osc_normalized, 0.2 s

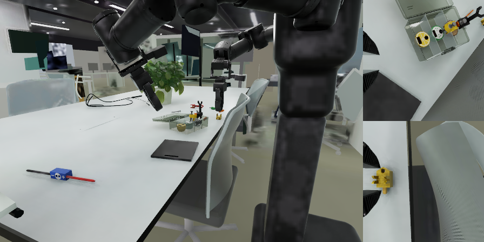R 318 -232 58, 0 0 -100, 3 100 0, 31. L 463 183 142, -25 -43 -87, -72 68 -13, 21. Camera 89 833 297, 38 -89 -28, -92 -39 -1

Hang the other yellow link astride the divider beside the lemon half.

[0.004, 0.006, -0.023, 0.000, -0.001, 0.000, 0.39, 0.000, 0.000, 0.000, 0.000, 0.000, 0.000, 0.54]
